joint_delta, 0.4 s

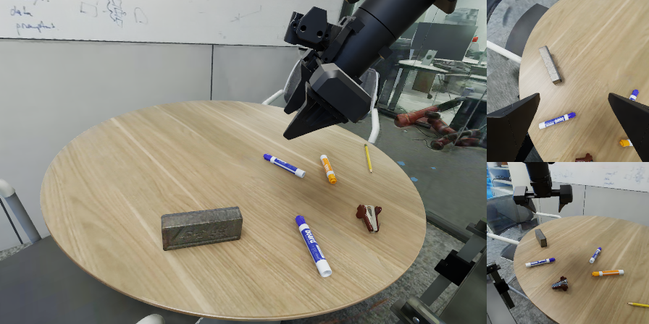R joints 11 125 109 -48 -17 -35, 505 149 208, 35 36 -86, 76 -65 3, 86. Camera 264 400 329, 70 -51 -51, -54 -84 10

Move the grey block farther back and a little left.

R541685625485449382500
